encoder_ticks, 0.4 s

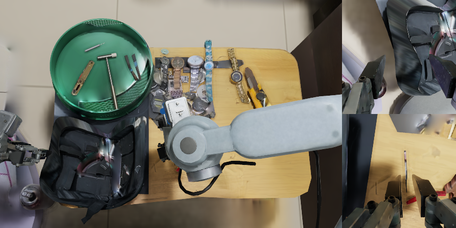R joints -150 -53 87 129 150 -5 63, 273 -87 44, 10 3 -99, 26 -96 0, 16. L joints 87 32 -12 -134 -118 14 -3, 268 221 96, 16 -38 -91, -31 -90 32, 55. Camera 153 1 914, 24 -10 -97, -1 -100 9
342,1442,3036,3516,3751,1986,2769,16,3043,2414,1908,524,706,2208,2009,55

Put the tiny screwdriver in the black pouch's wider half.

318,1433,3022,3492,3725,1992,2753,15,3194,2431,1680,591,696,2277,1976,27
